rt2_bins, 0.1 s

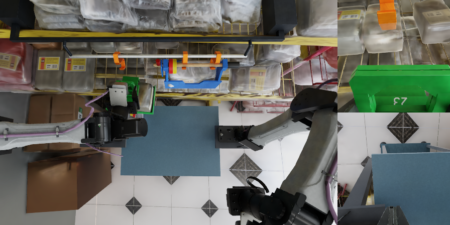R -191 -201 214, -17 10 -98, 0 100 10, 0. L 165 166 173, 91 -5 -41, -6 -100 -2, 64. Camera 0 -4 775, 13 2 -99, 1 -100 -2

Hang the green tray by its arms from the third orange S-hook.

0 128 128 128 128 128 128 255 128 128 128 127 127 128 190
